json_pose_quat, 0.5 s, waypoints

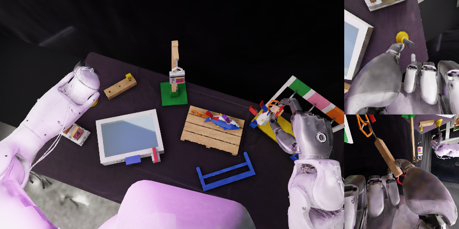R 489 -173 387, 61 46 -64, -79 31 -53, 16, tips -47 -81 193, -46 -107 194, -27 -77 97, -7 -80 91, 11 -88 81. L 500 471 127, -16 47 -87, 94 33 0, 35, tips -50 73 194, -49 116 194, -27 77 97, -6 80 92, 12 87 83. Camera 179 28 1032, 32 10 -94, 28 -96 0
{"right": {"position": [0.489, -0.173, 0.387], "rotation": [0.422, -0.588, 0.689, -0.025], "gripper": 0.016, "thumb": [-0.047, -0.081, 0.193], "index": [-0.046, -0.107, 0.194], "middle": [-0.027, -0.077, 0.097], "ring": [-0.007, -0.080, 0.091], "little": [0.011, -0.088, 0.081]}, "left": {"position": [0.500, 0.471, 0.127], "rotation": [0.208, -0.559, -0.788, -0.150], "gripper": 0.035, "thumb": [-0.050, 0.073, 0.194], "index": [-0.049, 0.116, 0.194], "middle": [-0.027, 0.077, 0.097], "ring": [-0.006, 0.080, 0.092], "little": [0.012, 0.087, 0.083]}}

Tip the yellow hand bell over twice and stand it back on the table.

{"right": {"position": [0.495, -0.183, 0.375], "rotation": [0.422, -0.580, 0.697, -0.030], "gripper": 0.000, "thumb": [-0.048, -0.080, 0.194], "index": [-0.045, -0.107, 0.194]}, "left": {"position": [0.500, 0.471, 0.126], "rotation": [0.208, -0.559, -0.789, -0.150], "gripper": 0.037, "index": [-0.048, 0.115, 0.194]}}
